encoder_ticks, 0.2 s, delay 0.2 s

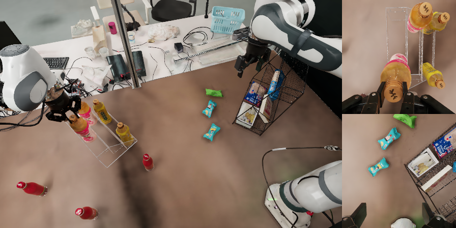R joints 8 -2 1 -93 -1 83 4, 497 -456 450, -16 -3 -99, 5 -100 2, 88. L joints -11 6 -11 -96 2 102 -49, 559 323 380, 0 0 -100, 47 -88 0, 30. Camera 52 55 1047, 50 -17 -85, -31 -95 0
2137,2030,2054,986,2038,2987,2098,88,1922,2114,1926,954,2069,3206,1485,30

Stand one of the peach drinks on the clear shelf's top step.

2137,2030,2054,986,2038,2987,2098,88,1921,2109,1925,930,2070,3226,1482,0
